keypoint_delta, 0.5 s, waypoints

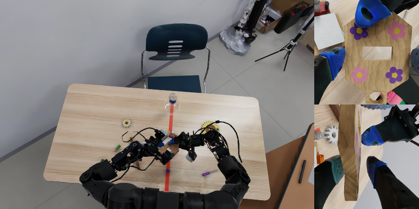R 83 1072 312, -92 40 -1, -39 -90 18, 24. L 64 1063 278, 70 69 18, 59 -41 -70, 76. Camera 1249, 1 90 44, 100 -1 0

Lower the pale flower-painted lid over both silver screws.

R515493500501504500498496501 L500500500476517528524483472
